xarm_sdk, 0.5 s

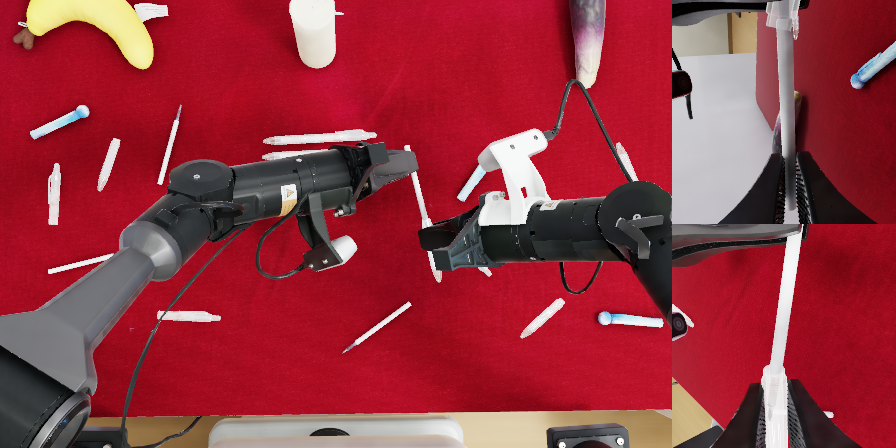R 277 -113 150, 0 68 -73, 31 -70 -65, 10. L 354 -82 148, 20 -90 -38, -12 36 -92, 5. Camera 257 -10 853, 5 0 -100, -2 -100 -1
right.set_servo_cartesian([277.2, -113.1, 150.3, -138.4, -12.1, 13.2])
right.set_gripper_position(84)
left.set_servo_cartesian([354.4, -81.9, 148.5, -112.5, -2.1, -166.8])
left.set_gripper_position(41)

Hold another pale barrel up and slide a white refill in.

right.set_servo_cartesian([278.2, -113.1, 150.7, -138.5, -12.1, 13.2])
right.set_gripper_position(0)
left.set_servo_cartesian([341.4, -86.7, 155.9, -111.8, 3.2, -166.7])
left.set_gripper_position(0)
